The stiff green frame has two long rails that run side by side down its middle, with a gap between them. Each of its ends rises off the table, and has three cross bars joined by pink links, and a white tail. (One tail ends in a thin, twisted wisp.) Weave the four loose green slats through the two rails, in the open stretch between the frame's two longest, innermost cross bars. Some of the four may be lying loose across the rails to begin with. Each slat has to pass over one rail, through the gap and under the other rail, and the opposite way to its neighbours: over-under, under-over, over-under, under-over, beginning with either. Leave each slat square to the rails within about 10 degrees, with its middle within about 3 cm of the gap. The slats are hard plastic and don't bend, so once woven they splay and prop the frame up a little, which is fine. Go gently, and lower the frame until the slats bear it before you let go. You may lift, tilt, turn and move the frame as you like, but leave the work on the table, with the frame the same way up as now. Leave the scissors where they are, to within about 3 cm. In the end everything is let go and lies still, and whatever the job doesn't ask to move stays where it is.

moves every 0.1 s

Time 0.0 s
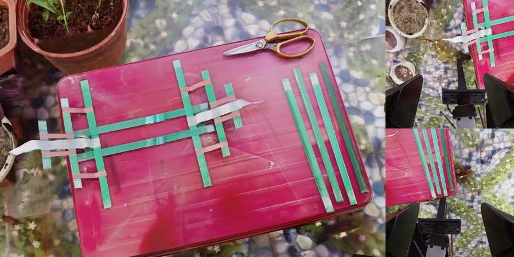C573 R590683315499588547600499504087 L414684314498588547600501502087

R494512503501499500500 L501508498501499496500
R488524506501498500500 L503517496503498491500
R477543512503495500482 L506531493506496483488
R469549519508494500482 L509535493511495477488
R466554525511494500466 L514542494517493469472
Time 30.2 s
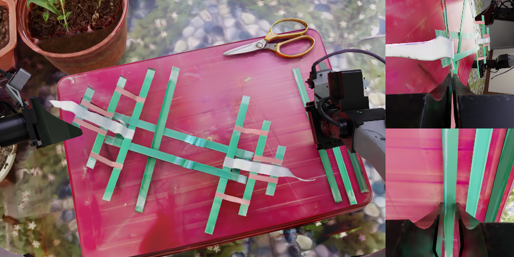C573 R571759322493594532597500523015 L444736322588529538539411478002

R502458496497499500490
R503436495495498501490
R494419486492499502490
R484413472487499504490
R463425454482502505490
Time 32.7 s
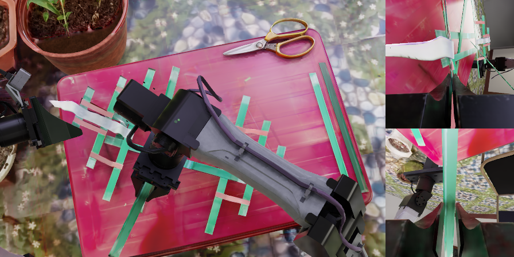C573 R479716285471593479589518458015 L444736322588529538539411478002

R502489487495500499490
R502491488496499499490
R503495491497499499490
R503498494
R502499498
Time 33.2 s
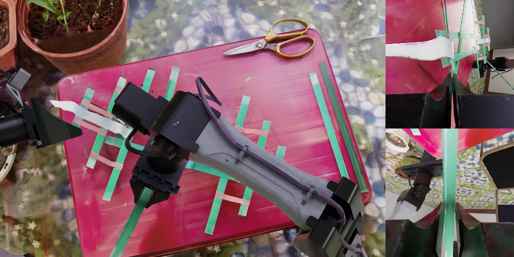C573 R479713282472593475589516458015 L444736322588529538539411478002

hold
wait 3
R502506504500501500490
R504511507
R504520509
R502524512500501500490
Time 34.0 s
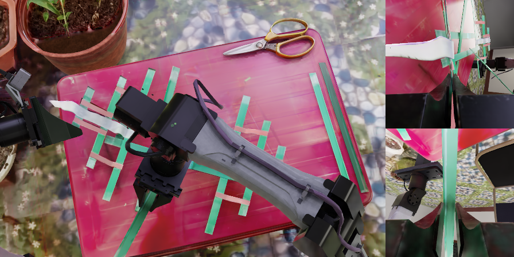C573 R481718281476593472590511458015 L444736322588529538539411478002

R500521517502501502490
R499517522504501504490
R501520524506500504490
R502522524508499503490
R503527526510499501490
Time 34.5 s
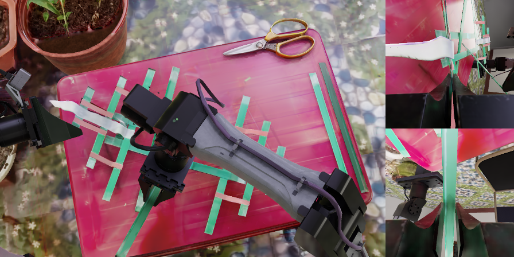C573 R482724284476593473590511457015 L444737322588529538539411478002

R504531529512499500490
R504532536515498499490
R504532542517498498490
R505532546518497496490
R508536547518497493490
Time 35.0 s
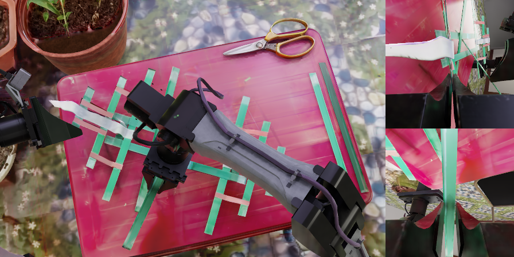C573 R484733292478596483591513460015 L444737322588529538539411478002

R510536548517496492490
R510531549518496492490
R509523548517496493490
R508518546516496493490
R507514541515496494490
